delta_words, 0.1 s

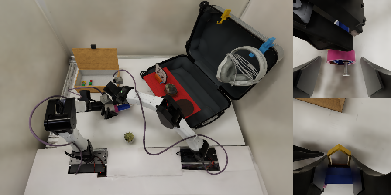R -154 890 520, -19 78 60, 96 3 27, 43. L -188 908 467, 91 31 26, 30 -8 -95, 80. Camera 950, 1 86 52, 100 -2 0

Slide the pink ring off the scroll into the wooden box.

R left 1 up 1 tipaway 0 close 43 L down 1 tipaway 0 close 4
